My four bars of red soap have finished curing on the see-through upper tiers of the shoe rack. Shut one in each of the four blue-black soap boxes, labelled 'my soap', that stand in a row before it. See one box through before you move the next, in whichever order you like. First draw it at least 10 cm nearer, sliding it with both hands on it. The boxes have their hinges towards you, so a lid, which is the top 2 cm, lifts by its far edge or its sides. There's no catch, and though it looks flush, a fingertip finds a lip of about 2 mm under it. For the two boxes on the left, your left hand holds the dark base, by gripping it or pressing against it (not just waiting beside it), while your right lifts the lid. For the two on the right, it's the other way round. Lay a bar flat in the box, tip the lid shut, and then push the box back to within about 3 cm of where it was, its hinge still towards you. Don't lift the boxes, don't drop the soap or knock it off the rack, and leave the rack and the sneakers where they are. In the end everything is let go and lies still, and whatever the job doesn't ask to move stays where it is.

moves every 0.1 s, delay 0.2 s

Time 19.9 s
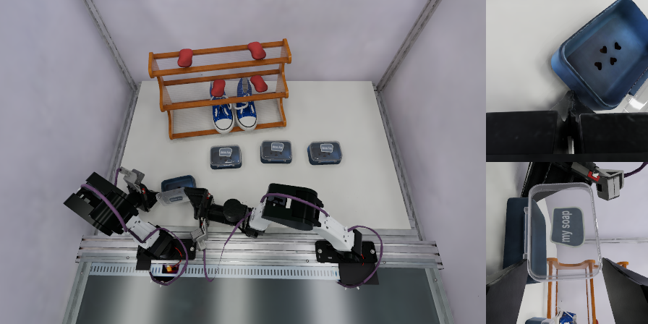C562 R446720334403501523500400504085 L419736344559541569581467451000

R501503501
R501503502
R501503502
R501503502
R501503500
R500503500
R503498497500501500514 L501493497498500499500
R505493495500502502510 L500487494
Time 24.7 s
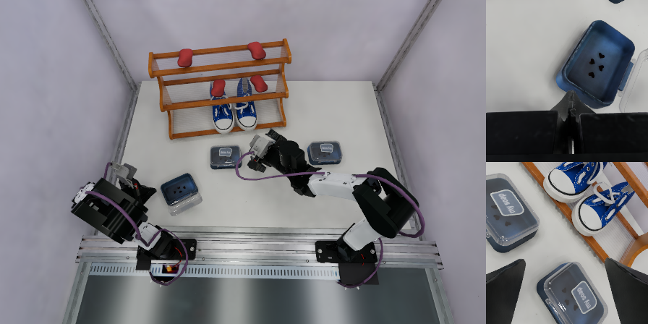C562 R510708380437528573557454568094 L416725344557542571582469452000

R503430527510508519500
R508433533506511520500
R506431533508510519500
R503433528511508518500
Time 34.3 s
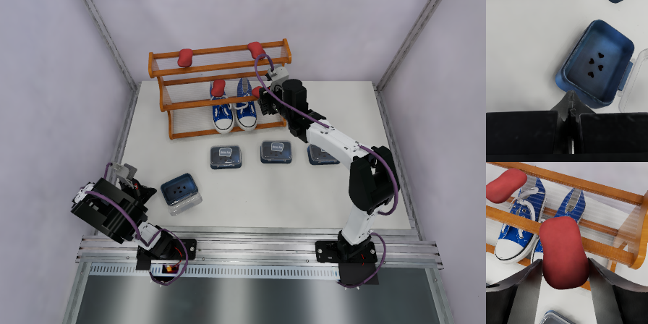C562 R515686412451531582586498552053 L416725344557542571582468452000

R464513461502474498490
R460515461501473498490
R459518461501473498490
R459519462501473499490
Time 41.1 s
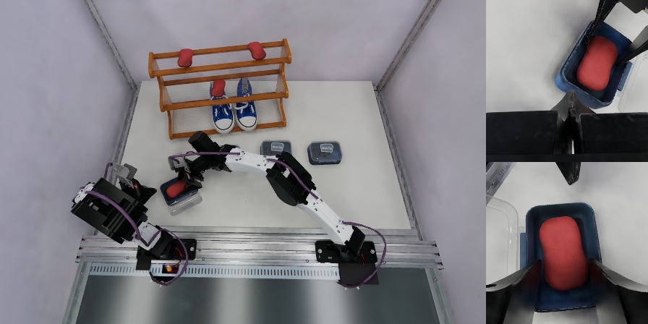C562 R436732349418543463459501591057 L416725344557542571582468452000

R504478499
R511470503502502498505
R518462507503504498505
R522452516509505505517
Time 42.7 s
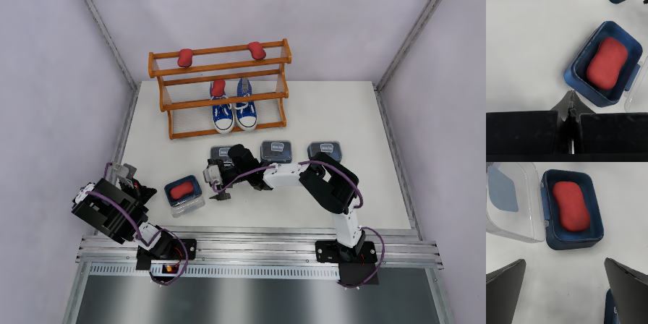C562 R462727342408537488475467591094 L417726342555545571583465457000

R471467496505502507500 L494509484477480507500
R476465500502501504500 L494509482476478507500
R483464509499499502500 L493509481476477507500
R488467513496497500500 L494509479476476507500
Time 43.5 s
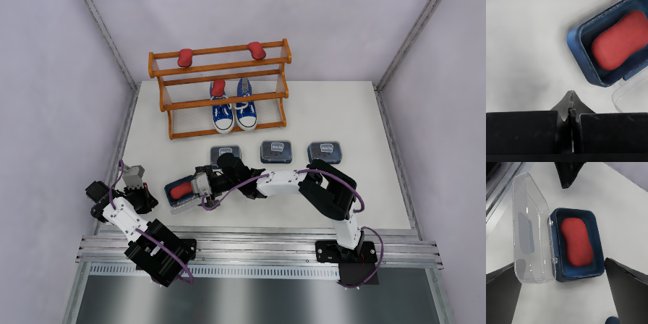C562 R451717339407535486473463589094 L418729332522577560596471501000

R486493534485499492500 L488497482478473511500
R485493538486499493500 L485493484480472513500
R486495538487499494500 L484492485480472514500
R488497536488499494500 L484492486481472514500
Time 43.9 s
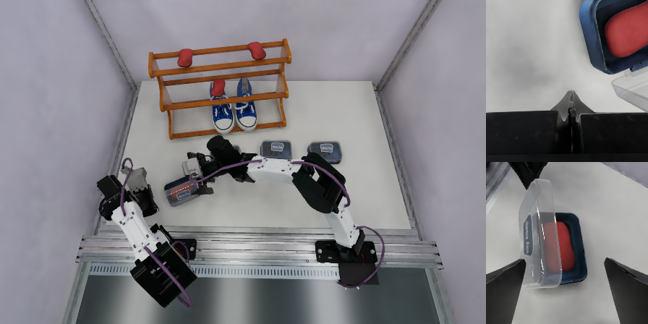C562 R445716350410539482471475592094 L419731326508590543595480523000

R496492529489499496500 L489492489485478512500
R502486524489498497500 L494492492488484510500
R515477514489497498500 L493490498494489508500
R521470509489497498500 L491490502498492507500
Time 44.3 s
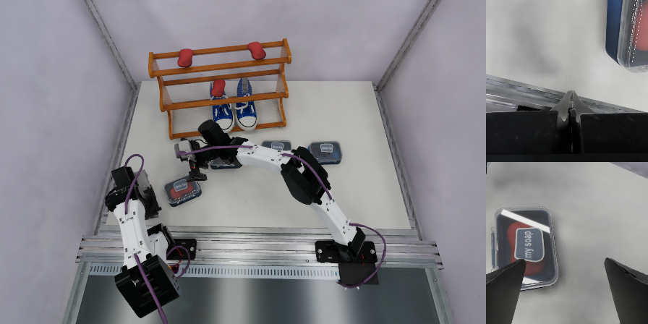C562 R441719361411542480471484595094 L420730321495597525592494540000

R526470504489497499500 L489491505501493506500
R522468501491497500500 L489491507503495506500
R518467502494497501500 L490491508503496505500
R514467503496497502500 L490491509504497505500
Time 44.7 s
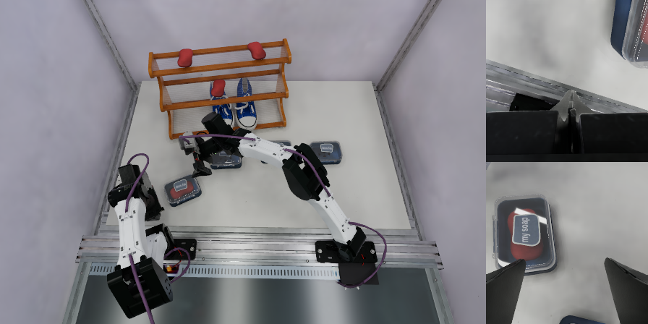C562 R447719364414544476471495595094 L420730319493598520590498544000

R511466505498498503500 L491492509504498505500
R510467507499498504500 L494495506503499503500
R510469508500498504500 L496498505
R509470508500498504500 L497499504
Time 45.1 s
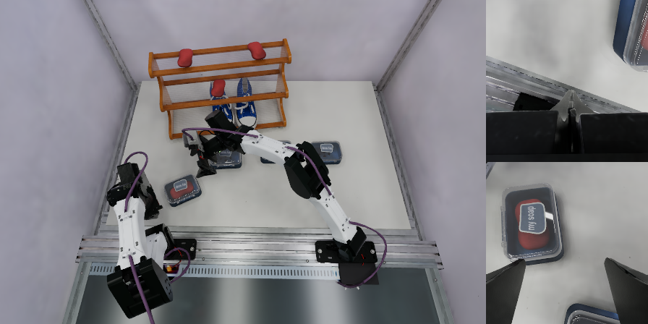C562 R450720364415546473471502596094 L418728320489597522589500546000

R509470508500498504500 L498499504
R506470507501498505500 L499499503
R504471505501498505500 L499499502
R503471504502498505500
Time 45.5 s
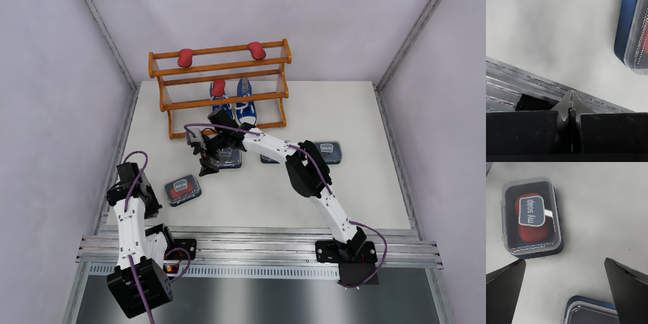C562 R452720365416547473471504596094 L418728321488597523589500546000

R502471503502497505500
R502471503502497505500
R501470503502497506500
R501473504502498506500
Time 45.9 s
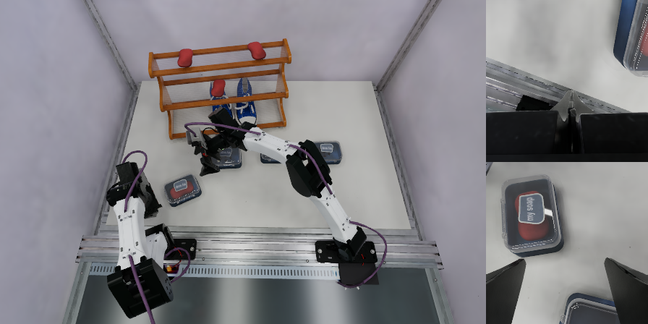C562 R453720365416547472471505596094 L418728322488596524589500546000

R502479502501499504500
R501483501501499503500
R500484499
R498487499
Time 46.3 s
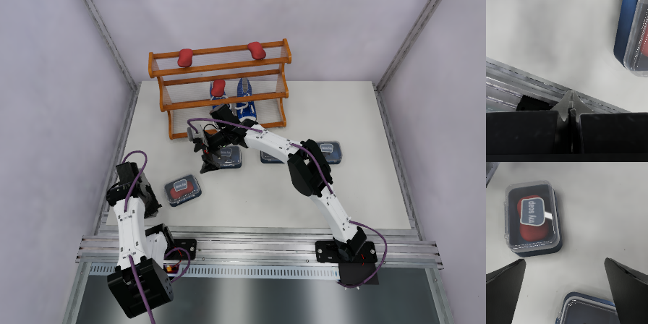C562 R454716366415544471469504595094 L418728322488596524589500546000

R499492500
hold
R499504500
R500506500
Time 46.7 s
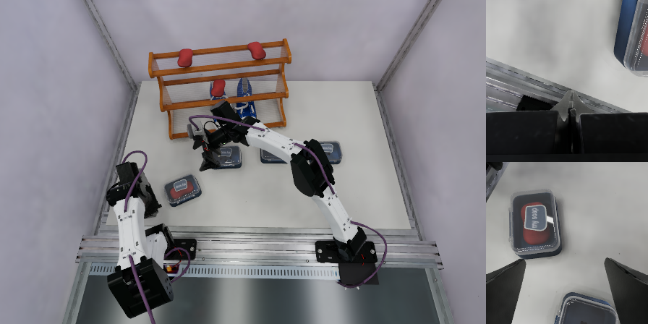C562 R453712366414542471469501595094 L418728322488596524589500546000

R500506500
R500506500
R500505500
R500505500
R501505501
R501505501
R500505501
R500505500
R509508507501507496500 L508504501499497501514
R519510515501514493500 L516507503498494501512
R530511518501518490500 L527508511500494501528
R537502521502521491500 L533509517502493501516
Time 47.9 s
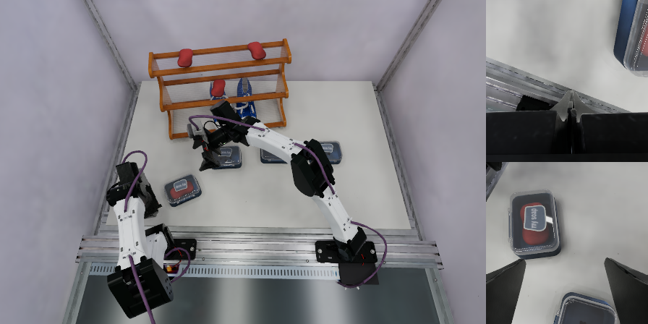C562 R455714366415545473471502596094 L419728322488596524589500545013

R540492524504521493500 L535507520503492501528
R542491523505521493500 L536505522504492500517
R541495521504521493500 L537505523504492500530
R541502519503520492500 L538504525505492500519
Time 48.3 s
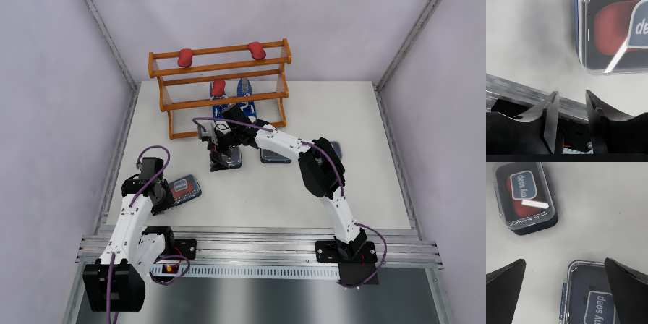C562 R467717370417554488488505599094 L431729327489596525591499541044

R542509518502520491500 L534505527505494500525
R542511518502520491500 L529506527504496500512
R543512518503520491500 L516506526503499500509
R543511517503520492500 L507505526501502500500
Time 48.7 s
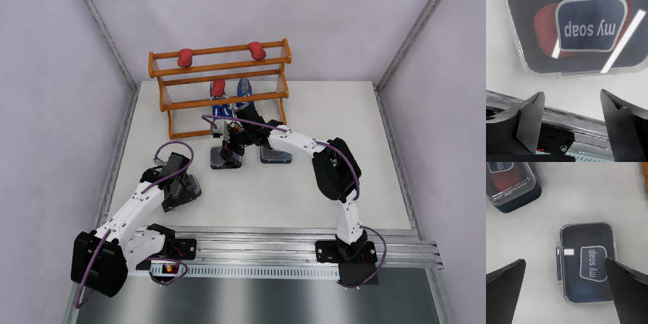C562 R479719374421561502506504600094 L443731332491596526592498540073

R542510517503520492500 L494502532506504503500
R541510517503520492500 L485500539510506507500
R535514510502513492500 L480500546514508508500
R531518503500506491500 L477499549516510510500
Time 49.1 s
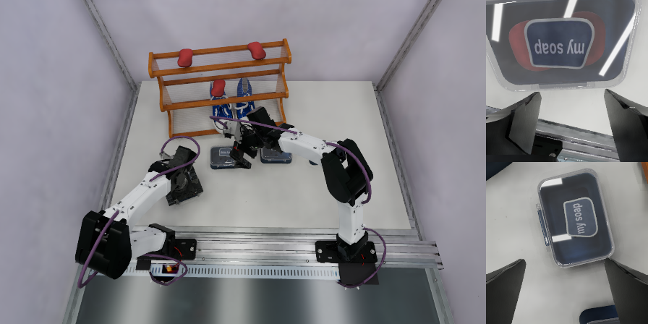C562 R492724377429569514522503597094 L444732340491596527592498539074

R512505502501498496500 L477500550517511510500
R497492503502491501500 L478501550518511510500
R493490502502492502500 L482503548518512507500
R492490503502493503500 L486507545517513505500
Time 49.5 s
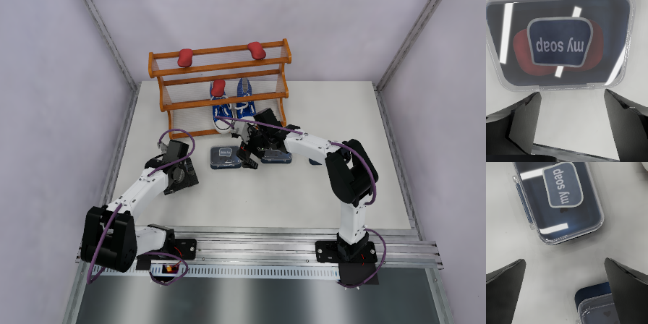C562 R498727378433572516525502597094 L438731352489591541595498531074

R496499501500496501500 L487506544517513505500
R500504499 L490506544517513505500
R500504500 L492504538515511504500
R499503501 L493504532513509503500
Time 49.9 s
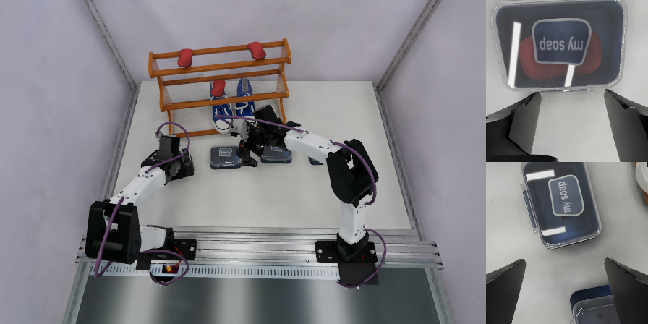C562 R496723378430570515521500598094 L433731365490583555598498521074

R499503502 L495503504506504503500
R499504501 L496503480500501503500
R500506500 L503500470498508501500
R501505499 L508495469499516499500
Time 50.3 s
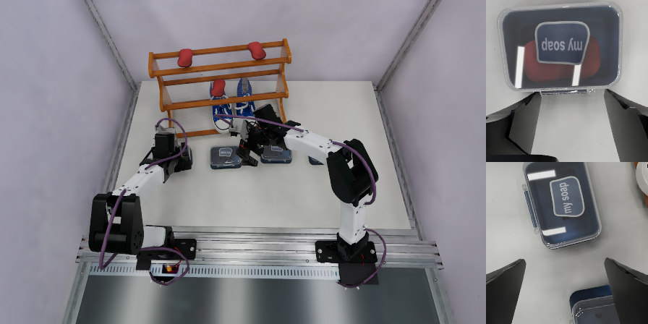C562 R496723379430570514520500598094 L431731371491578563599498516074

R501503499 L514486481502523497500
R500501500 L516481490503527496500
L516482496504529497500
L517480500507531497500
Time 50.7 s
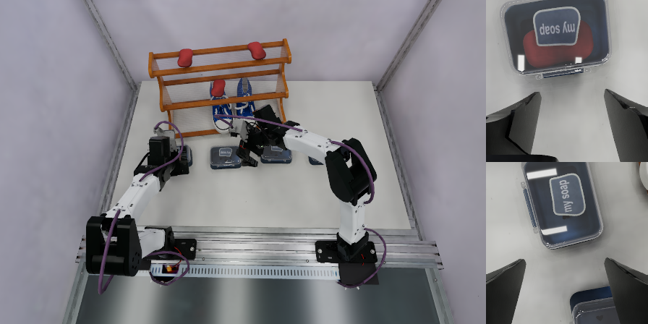C562 R496724378430570513519501598094 L433724366501575567600497502074

L518483505508532496491
L519489506507533496491
L522490511509533496485
L524491516511532497492
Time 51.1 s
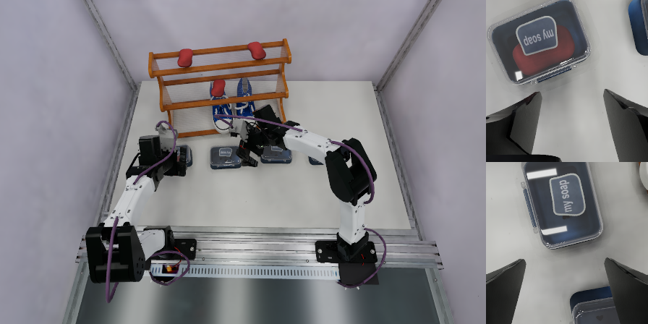C562 R496724378430570513519501598094 L435720367520571567597494477066

L526494516511532497486
L526493518512531496491
L527494518512531496484
L528496517511531495490
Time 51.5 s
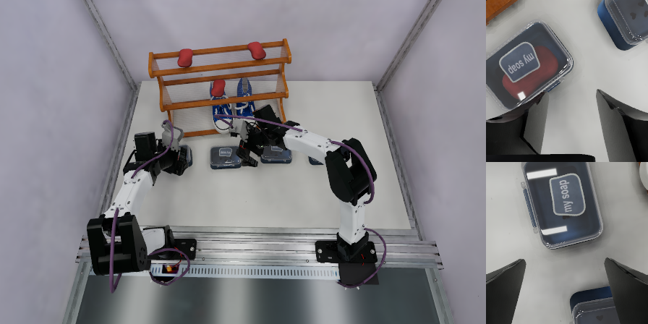C562 R496724378430570513519501598094 L440720370540567563587494451050

L530501511508532495485
L531503506506532494491
L532504504506532494485
L534504501505532493490
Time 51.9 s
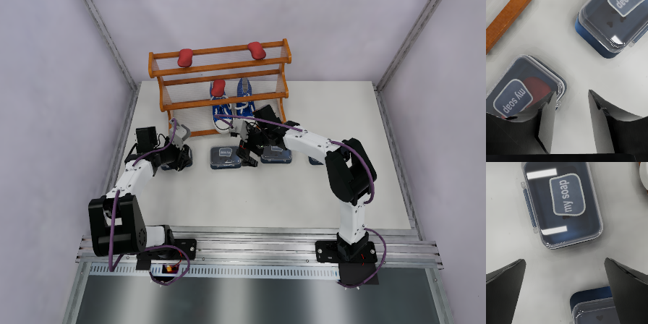C562 R496724378430570513519501598094 L446720375557562554571496430033

L535504500504532493484
L534504499504532492490
L534503497504532492487
L532503495503530492493
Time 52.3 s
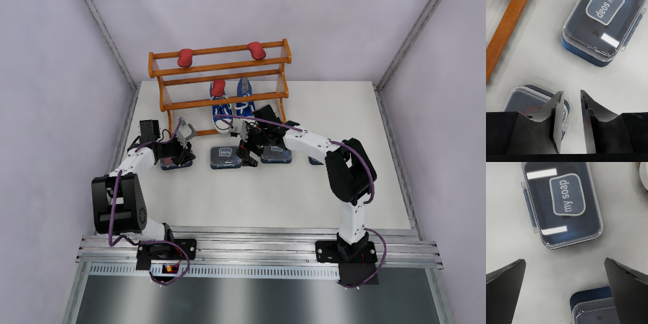C562 R496724378430570513519501598094 L451722378571558540551498414015

L528502492501524492500
L523502492500518494495
L518502492498513495495
L515502495498510496500
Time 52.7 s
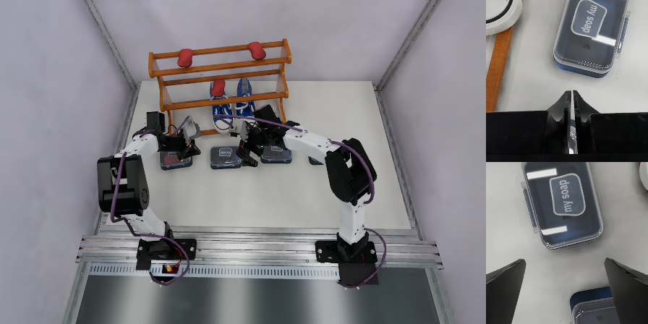C562 R496724378430570513519501598094 L456723381579555526531501405002

L514503497497508496500
L514504497496507497500
L514505495496506496500
L513504494496505496500
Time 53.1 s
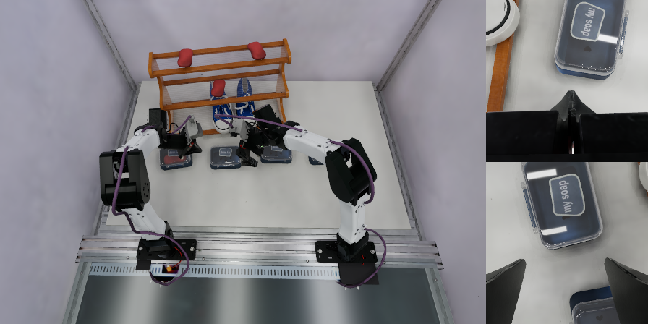C562 R496724379430570513519501598094 L457723383580556523526503403000

L512504491496505496500
L511503491496504496500
L511502491496504496500
L511502490495503496500
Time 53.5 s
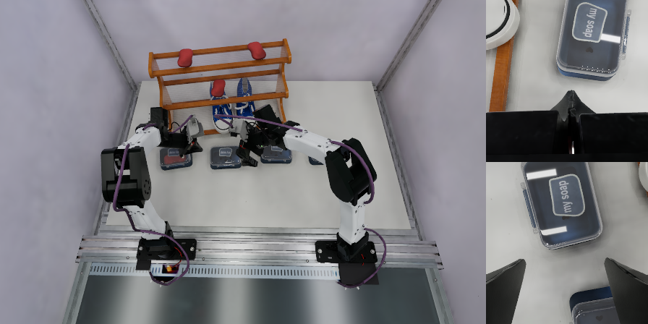C562 R496724379430570513519501598094 L457723384580556522524503403000

L511502490495503496500
L511502491496503496500
L508501494497502496500
L504500496498501497500
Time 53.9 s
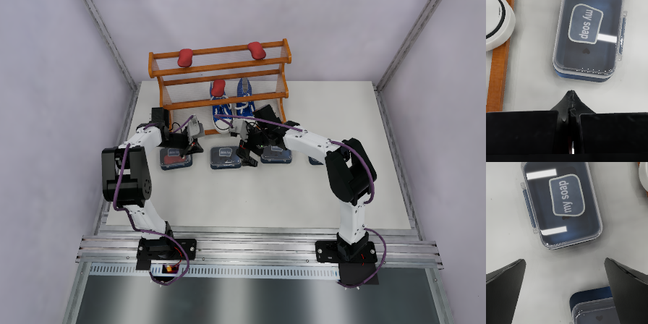C562 R496724379430570513519501598094 L459724382581556519522500403000

L502500498
hold
hold
hold
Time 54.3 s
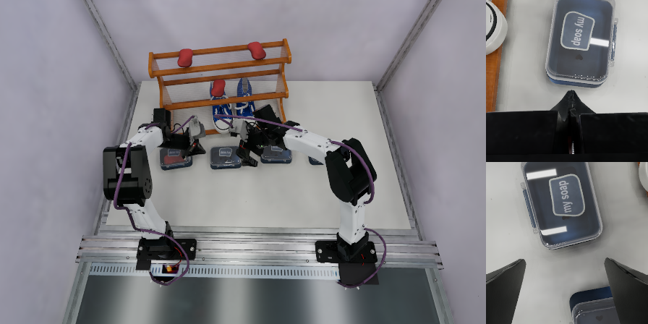C562 R496724379430570513519501598094 L460724381583554517521498402000

hold
R498511498500499501500 L499507498
R496523498501497501500 L499514496499499501500
R495530498 L500517496
R494531498500499500500 L500519495498498501500
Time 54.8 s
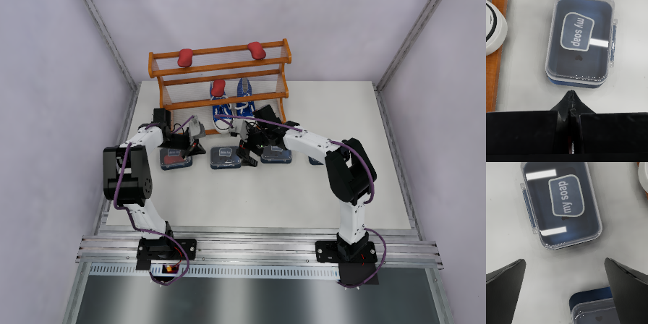C562 R495725379430570514519500598094 L460724381583553517521499402000

R494515502500499500500 L500519497498498501500
R493500505500498501500 L500518498499497501500
R494492508 L500519498499497502500
R494489512501497501500 L500520497499498502500
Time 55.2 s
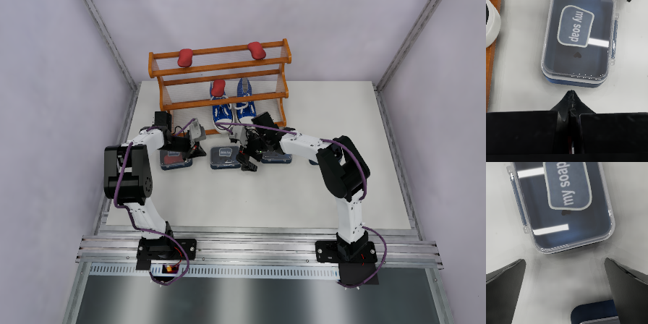C562 R496735378431572512519502598094 L460728381583553517522498402000

R493489508500494501500 L501519498499498502500
R492491502499490500500 L500519498499498503500
R489494495498486500500 L500518497498498503500
R488495491497483500500 L500516497498498503500
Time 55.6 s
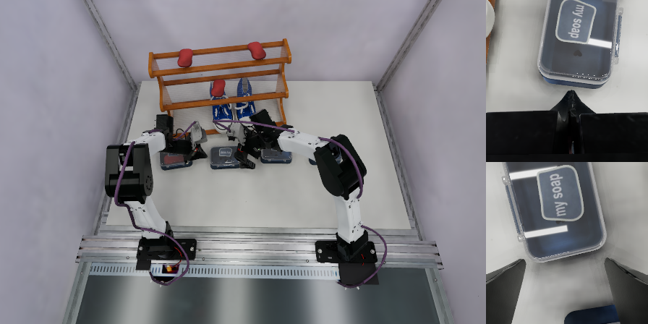C562 R493733381430571510516501599094 L461731380583553518522498403000

R489495489497485500500 L499514498498498503500
R491493493498488500500 L498511498499498503500
R492491495500491501500 L498508499499499503500
R491489499501493501500 L499506499
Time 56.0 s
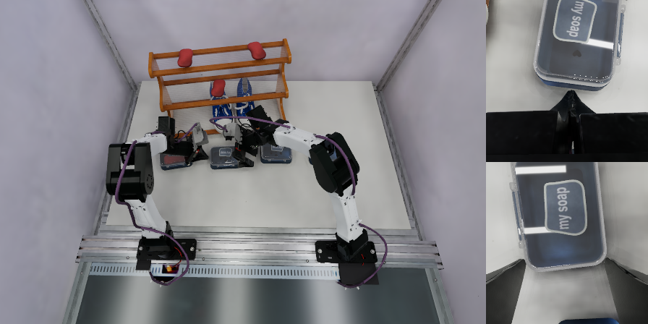C562 R491734381430572502505503600094 L462733380583553518522498403000

R490489500501494502500 L499505499500499502500
R489489501501494502500 L500504499
R489490500501494502500 L499503500
R491491499500494501500 L499503500500500502500
